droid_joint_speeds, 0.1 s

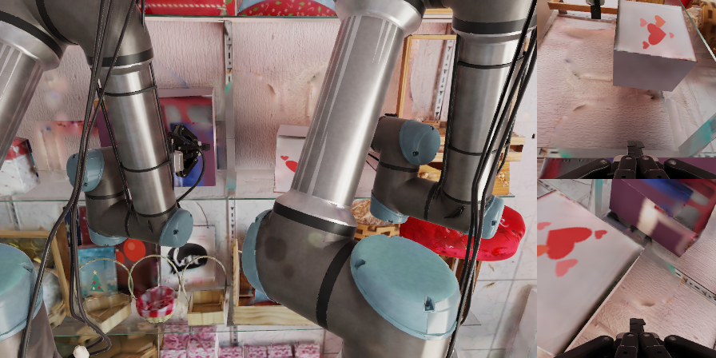R joints 48 -64 136 -241 -22 45, 569 -232 207, 90 44 -7, -20 54 82, 0. L joints 68 -50 131 -255 -108 -92, 573 53 136, 76 -64 -9, -10 1 -99, 1. Camera -338 -59 421, 92 -5 -38, -5 -100 1

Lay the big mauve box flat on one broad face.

[0.10, -0.01, 0.03, -0.03, -0.11, 0.11, 1.00, 0.14, -0.06, 0.05, 0.06, -0.11, -0.03, 1.00]
